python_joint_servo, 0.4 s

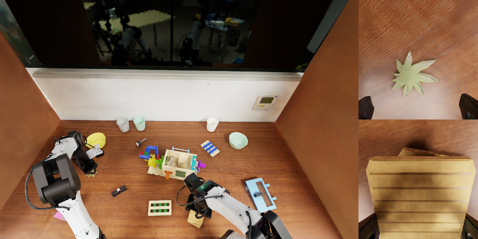R joints 33 75 36 -50 0 51, 156 -146 44, 1 2 -100, -31 -95 -3, 65. L joints 25 120 93 -62 -1 64, 359 426 57, -1 0 -100, -62 -79 0, 75. Camera -57 -32 886, 69 -3 -73, -1 -100 3
right.servo_j([0.574, 1.301, 0.629, -0.868, -0.004, 0.887])
right.gripper.move(0.065)
left.servo_j([0.438, 2.103, 1.619, -1.078, -0.015, 1.116])
left.gripper.move(0.075)

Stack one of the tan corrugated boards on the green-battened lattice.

right.servo_j([0.688, 1.367, 0.760, -0.920, 0.018, 0.737])
right.gripper.move(0.061)
left.gripper.move(0.074)
